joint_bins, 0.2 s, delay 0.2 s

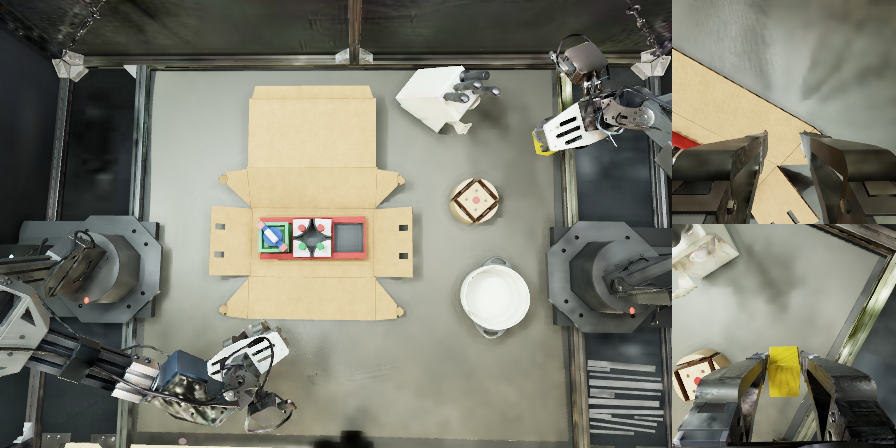R joints -67 -20 47 6 46 -3, 250 -338 109, 22 20 -95, 41 -91 -9, 28. L joints -33 10 29 20 63 19, -105 170 52, 32 -4 -95, -47 86 -19, 24. Camera 4 4 860, 10 3 -99, 2 -100 -3

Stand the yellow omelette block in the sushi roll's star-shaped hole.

144 119 140 144 106 116 47 113 113 152 143 121 123 110
